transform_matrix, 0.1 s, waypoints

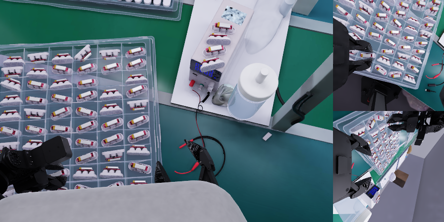R 303 -12 123, 77 58 -25, 63 -64 44, 82. L 216 262 27, 13 -21 -97, -85 -52 0, 22. Camera 150 -26 891, 31 5 -95, 16 -99 0
right matrix: -0.091 0.629 0.772 0.303 0.498 -0.643 0.582 -0.012 0.863 0.437 -0.254 0.123; gripper: 0.082
left matrix: 0.501 -0.855 0.133 0.216 -0.829 -0.519 -0.211 0.262 0.249 -0.005 -0.968 0.027; gripper: 0.022

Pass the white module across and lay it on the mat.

right matrix: -0.098 0.632 0.769 0.301 0.498 -0.638 0.588 -0.011 0.862 0.440 -0.252 0.124
left matrix: 0.494 -0.859 0.135 0.217 -0.832 -0.512 -0.213 0.263 0.253 -0.007 -0.968 0.041; gripper: 0.000
